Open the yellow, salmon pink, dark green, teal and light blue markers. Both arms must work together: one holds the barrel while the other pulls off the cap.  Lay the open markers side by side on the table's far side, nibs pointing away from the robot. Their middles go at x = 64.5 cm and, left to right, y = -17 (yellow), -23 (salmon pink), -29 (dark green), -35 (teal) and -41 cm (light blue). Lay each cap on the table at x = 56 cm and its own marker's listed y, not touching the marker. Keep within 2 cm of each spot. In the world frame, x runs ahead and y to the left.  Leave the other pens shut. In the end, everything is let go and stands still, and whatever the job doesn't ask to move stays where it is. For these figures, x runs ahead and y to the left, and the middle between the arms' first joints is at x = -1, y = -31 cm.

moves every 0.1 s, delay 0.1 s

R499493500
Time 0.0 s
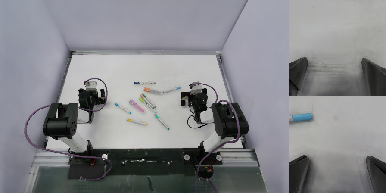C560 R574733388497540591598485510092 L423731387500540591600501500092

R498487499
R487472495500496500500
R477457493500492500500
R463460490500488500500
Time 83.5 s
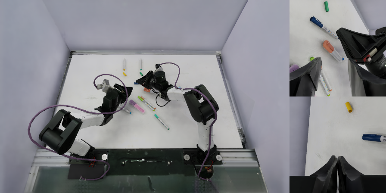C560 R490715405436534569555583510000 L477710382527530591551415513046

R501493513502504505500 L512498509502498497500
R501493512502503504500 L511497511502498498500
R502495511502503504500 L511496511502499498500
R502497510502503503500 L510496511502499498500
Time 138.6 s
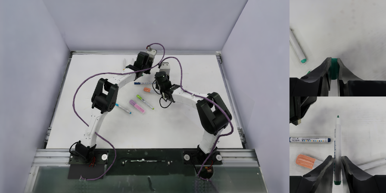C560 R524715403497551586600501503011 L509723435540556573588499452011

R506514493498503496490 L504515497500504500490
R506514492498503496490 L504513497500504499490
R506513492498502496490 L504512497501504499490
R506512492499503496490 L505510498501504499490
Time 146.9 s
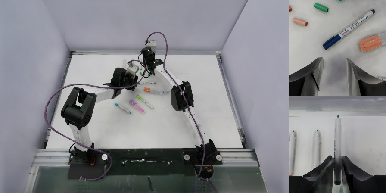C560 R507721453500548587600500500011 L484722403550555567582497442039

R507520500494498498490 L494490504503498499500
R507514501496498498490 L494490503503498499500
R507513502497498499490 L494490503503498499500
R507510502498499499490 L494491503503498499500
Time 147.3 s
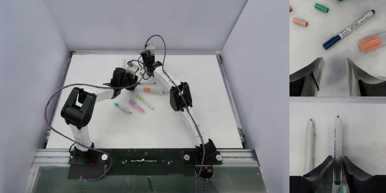C560 R507728452501553585600498500011 L484722403550554568582497442039

R507510503 L494490503503498499500
R507511503 L494490504503498499500
R507512503 L494490504503498499500
R507514502 L494490504503498499500
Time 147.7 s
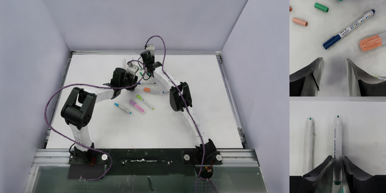C560 R507730452501553585600498500011 L484722403550554568582497442039

R507515502 L494489504503498499500
R507513502 L494490504502498499500
R507510503 L494490504502498499500
R507508503 L494490504502498499500
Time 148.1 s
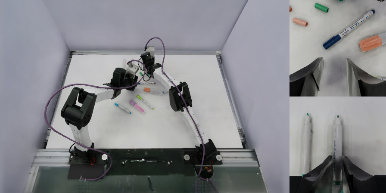C560 R507733451501554584600497500011 L484722403550554568582497442039

R507507503 L494490503503498499500
R507507503 L494490503502498499500
R507505503 L495490503502499499500
R507504503 L495490503502499499500
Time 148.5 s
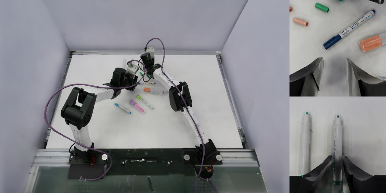C560 R507734452501554584600497500011 L484722404550554568582497442039

R507504503 L496490503502499499500
R507504503 L496490503
R507504503 L497490502
R507504503 L497490502
R507504503 L497490502
R507504503 L497490502
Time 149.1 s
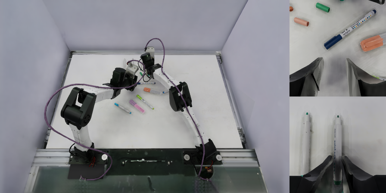C560 R507734452501554584600498500011 L483722404549554568582497443039

R507503503 L497490502
R507502503 L497490502
R507502503 L498490502
R507502503 L499491501
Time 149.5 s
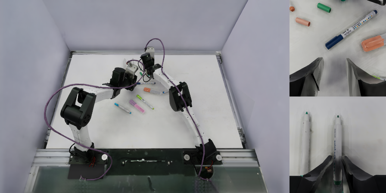C560 R507734452501554584600498500011 L483722404549554568582497443039

R507502503 L500495500
R507502503
R506502503
R505502502
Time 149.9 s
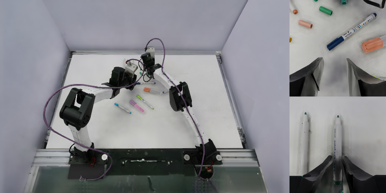C560 R508734452501554584600497500011 L482720404549553569582498443039

R502502500
hold
R498501499
R498501499
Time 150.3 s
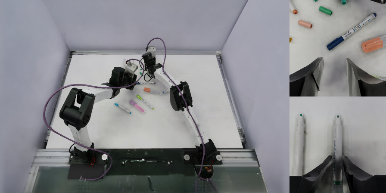C560 R509735453501554584600497500011 L482720404549553569582498443039

R498501499
R498501499
R498501499
R498501499
hold
R499500499499499500530
R499500499499499500530
R500500500499500500526
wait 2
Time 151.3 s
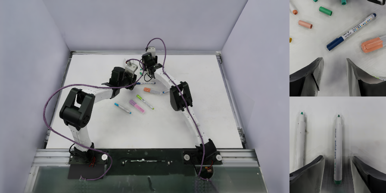C560 R509735452500555584600497501040 L482720404549553569582498443039

R500497500
R500497499
R500495499
R500494499501500500500
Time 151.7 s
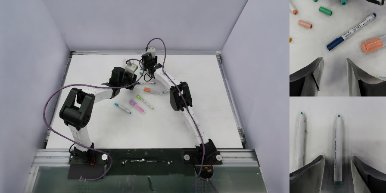C560 R509735453500555584600497501040 L482720404549553569582498443039

R500480500503500501500
R500467501504500502500
R500452501506500503500
R500438501508500504500
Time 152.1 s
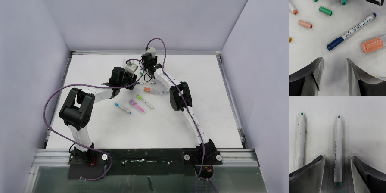C560 R509735453500554584600497501040 L482720404549553569582498443039

R499429502510500504500
R503425498510500505500
R508429494510500505500
R519444484507500505500
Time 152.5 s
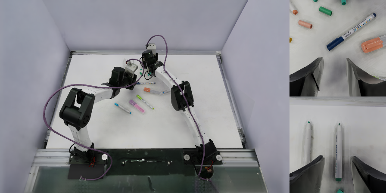C560 R509726452499551586600499502040 L482720404549553569582498443039

R526454479507500505500
R528459481507500506500
R529459482508500506500
R528459481509500507500
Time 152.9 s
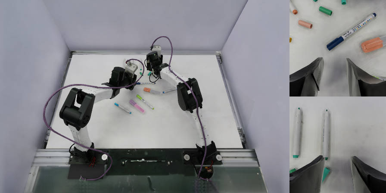C560 R517723444499554584600499502040 L482720404549553569582497443039

R529462476508499506500
R520462483508499506500
R520461485509499506500 L504500500
R522464482508499506500 L509500500501502500500
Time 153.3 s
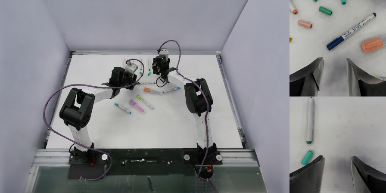C560 R526722436498554584600501501040 L482720404549553569582497443039

R529471473506498505500 L513500501
R524470481506499505500 L513499501501503500500
R524467483508499505500 L523499502501505499500
R523469481508498505500 L534499503501508499500
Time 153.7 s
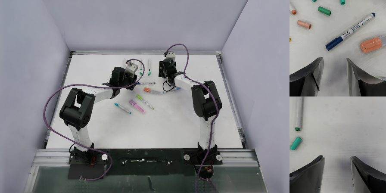C560 R534720428497554584600503501040 L483720404550553569582498442039

R528475471505498505500 L544499504501510499500
R522474479506499504500 L538504504500509500500
R523473481506499504500 L539510502499509501511
R522475479506498504500 L541512501498510501511
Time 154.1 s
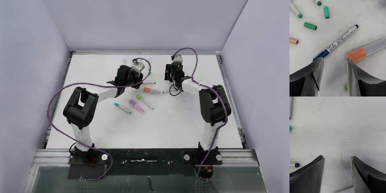C560 R543719420496554584600506501040 L494717404557550566576498436041

R529481471504498504500 L547510503499511501508
R524480478505498503500 L539509502499509501500
R523478480506498504500 L541510500499510501512
R522480478506497504500 L543510499499510501512
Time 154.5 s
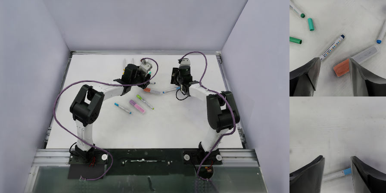C560 R552718412495555584600508501040 L505717405562549561570498429051

R527484470504497503500 L549510502499512500509
R522483477504498503500 L539512501499509501500
R522482478505498503500 L539513500498510501500
R521486475504497503500 L542513498498511501500
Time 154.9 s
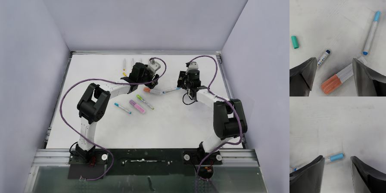C560 R560716405493554584599510501040 L517716405568548555563498423061

R527491467502497502500 L550511500499512501500
R522489475503498502500 L540513499499510501500
R517489479503497502500 L540515497498510502500
R512495479501496501500 L542516495498511502500
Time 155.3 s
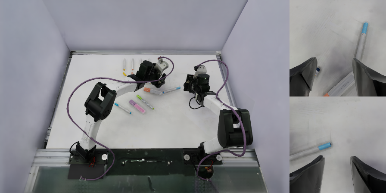C560 R569714397493553585599512501040 L529715406574547549556499417061

R514500476500496501500 L550514497498512501500
R512499480 L539515497498510502500
R507500485 L538517495498510502500
R501502489501497501500 L540519494497511503500
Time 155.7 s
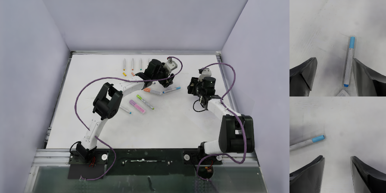C560 R574715393491553584599513502040 L541715406579546541547499412061

R500505491 L544517496498512502500
R500501493 L534519495497509502500
R500500497503499501500 L527525492497508503500
R500500499503499500500 L524528491496508504500
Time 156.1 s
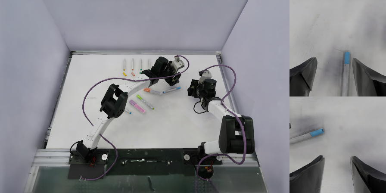C560 R574717390490555583599514503040 L552714407582545535540500408061

R500500499503499500500 L524525493497507503500
R500500499503499500500 L516529494497505503500
R500501499 L508533493497503503500
R500502498 L505532494497502502500
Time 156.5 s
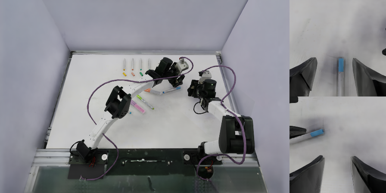C560 R574717390489554584599513504040 L557716406583546531535500406061

R500501498 L505531495498502502500
R500501498 L505534495498502502500
L506534495498502501500
L506533496
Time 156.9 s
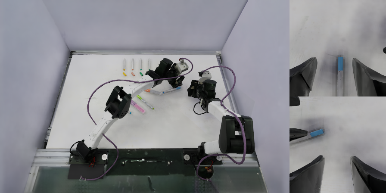C560 R574718390489553584599513504040 L557718406583547530535499406061

L506533496
L506531496
L505528496
R500498501 L505526496
